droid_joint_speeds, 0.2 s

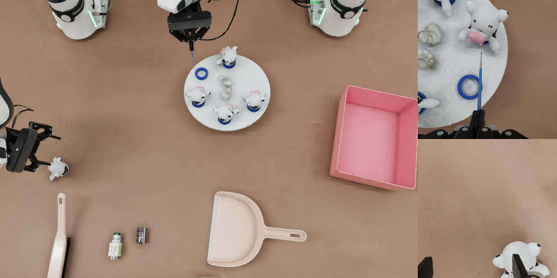R joints 14 25 -20 -111 37 120 -94, 581 -486 128, -9 41 -91, 90 -35 -25, 84. L joints -38 21 -37 -111 32 125 -100, 241 -48 201, 23 2 -97, 14 -99 2, 3. Camera 871 32 1047, -34 -2 -94, 0 100 -2

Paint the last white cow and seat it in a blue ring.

[-0.51, 0.36, 0.18, 0.42, 0.14, -0.18, -1.05, 0.05, -0.66, 0.86, 0.48, 1.37, -0.02, -0.70, -1.07, 1.00]
